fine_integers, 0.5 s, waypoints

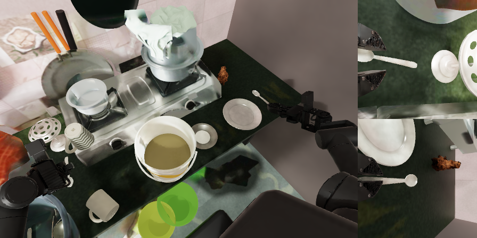R 368 -673 50, 86 -1 -50, 0 -100 1, 10. L 614 313 70, 49 10 -86, 6 -99 -9, 35. Camera 163 46 819, 45 -30 -84, -56 -83 0
36807,-67329,5003,27177,-11,15617,1004,61444,31302,6982,-29412,-508,-7769,3542

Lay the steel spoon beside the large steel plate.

37254,-67094,2704,27167,9,15672,0,63224,31649,4243,-29415,-511,-7792,3552
